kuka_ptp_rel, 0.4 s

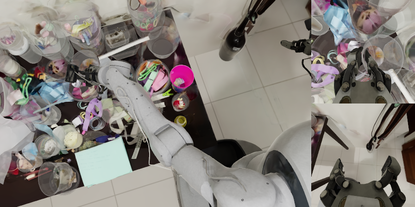R joints -88 -80 93 -126 -78 -4 64, 460 -246 202, 80 11 -59, 15 -99 2, 121. L joints 48 -72 -103 -45 59 41 -20, 545 628 89, 40 67 -63, 91 -37 19, 5. Camera 149 398 1029, 21 -5 -98, -24 -97 0

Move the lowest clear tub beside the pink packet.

L: PTP_REL {A1 3.48, A2 1.15, A3 0.19, A4 -5.83, A5 0.25, A6 1.32, A7 -3.70}
L: GRIP(0.0)
